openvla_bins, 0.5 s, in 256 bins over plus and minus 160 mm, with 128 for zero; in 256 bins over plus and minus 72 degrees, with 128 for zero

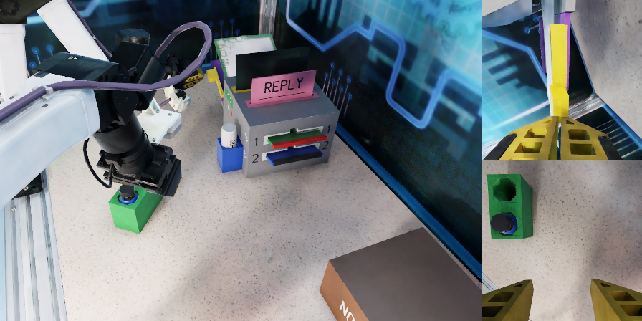R -141 37 637, 8 48 87, 95 23 -21, 43. L -107 -221 1047, 89 -6 45, -37 48 80, 0. Camera 658, 3 -74 -67

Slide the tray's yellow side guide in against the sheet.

128 128 128 128 128 128 120 133 126 129 128 128 128 0
